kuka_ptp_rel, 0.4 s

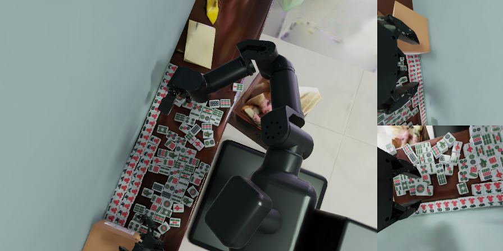R joints -41 -62 64 -109 11 52 66, 390 -346 79, 0 -1 -100, 99 -15 0, 45. L joints 20 15 19 -162 48 80 18, 375 224 268, 81 -12 -57, -14 -99 1, 82. Camera 231 -30 1489, 5 -14 -99, -93 -36 0

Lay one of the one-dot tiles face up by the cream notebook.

R: PTP_REL {A1 5.82, A2 -9.92, A3 -2.91, A4 -2.84, A5 -4.61, A6 -8.38, A7 -5.24}
R: GRIP(33.7)
